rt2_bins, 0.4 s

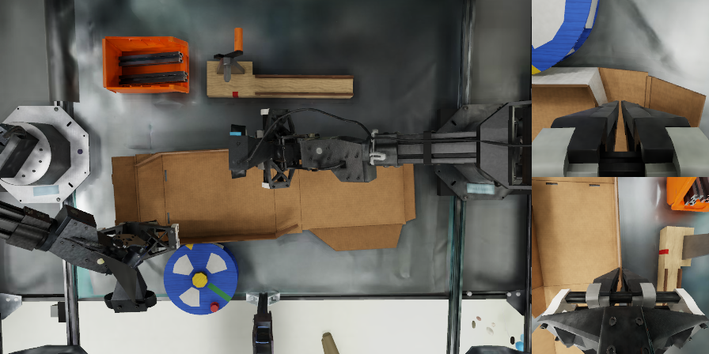R 11 9 46, 7 43 -90, 100 1 9, 2. L -162 237 52, 0 0 -100, -5 100 0, 0. Camera -22 5 864, -3 -1 -100, 0 -100 1

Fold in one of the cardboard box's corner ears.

0 128 128 128 128 128 128 255 135 118 130 128 128 128 255
